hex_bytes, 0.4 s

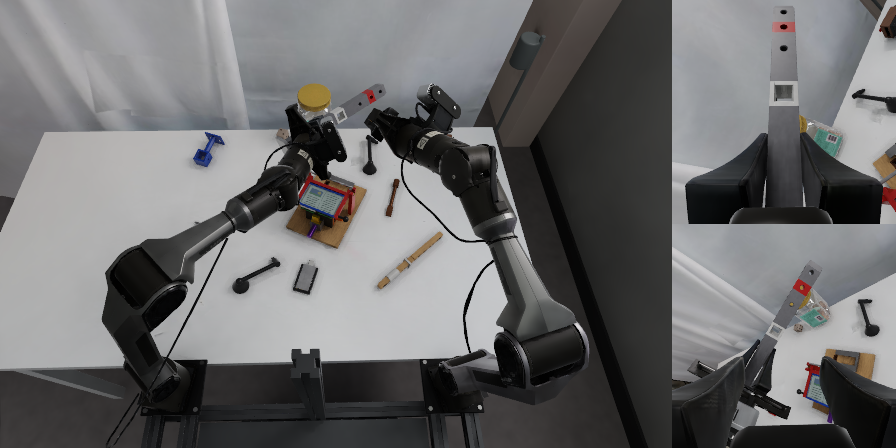R 94 557 525, -44 47 77, 73 69 0, 59. L -25 638 603, 28 29 92, 40 83 -38, 24. Camera 951, 1 87 50, 100 -1 0

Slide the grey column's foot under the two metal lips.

82178EAB280B634B0D6748067F97FF7F37FF7F8FFF
